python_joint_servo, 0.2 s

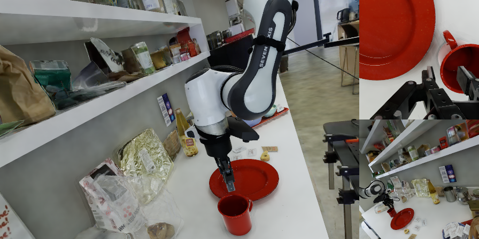R joints 15 24 9 -124 -8 147 3, 514 229 124, 0 0 -100, -44 90 0, 35. Camera 332 716 525, 47 -83 -29, -87 -38 -31
arm.servo_j([0.254, 0.414, 0.155, -2.169, -0.141, 2.570, 0.059])
arm.gripper.move(0.035)

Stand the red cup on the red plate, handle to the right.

arm.servo_j([0.268, 0.455, 0.150, -2.131, -0.144, 2.572, 0.082])
arm.gripper.move(0.036)
